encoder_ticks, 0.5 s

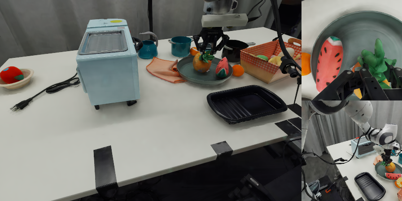R joints -6 29 -2 -108 1 138 20, 633 -87 104, 1 0 -100, 48 88 0, 29. Camera 144 380 401, 71 -30 -64, -41 -91 -3
1979,2376,2028,821,2065,3618,2277,29

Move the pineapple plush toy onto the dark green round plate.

1982,2324,2024,828,2056,3558,2284,70
